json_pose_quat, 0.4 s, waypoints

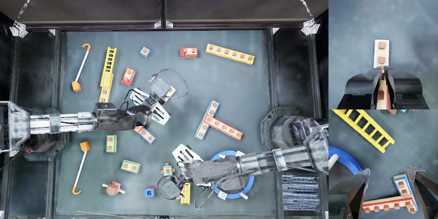R -92 -95 87, 1 -2 -100, 74 67 0, 54. L 127 11 71, 41 -38 -83, -63 -78 4, 0. Camera 0 -7 853, 11 1 -99, 0 -100 -1
{"right": {"position": [-0.092, -0.095, 0.087], "rotation": [0.009, 0.407, 0.913, -0.006], "gripper": 0.054}, "left": {"position": [0.127, 0.011, 0.071], "rotation": [0.117, 0.903, -0.313, 0.270], "gripper": 0.000}}

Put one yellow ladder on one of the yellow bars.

{"right": {"position": [-0.174, -0.075, 0.080], "rotation": [0.006, 0.164, 0.986, -0.005], "gripper": 0.060}}
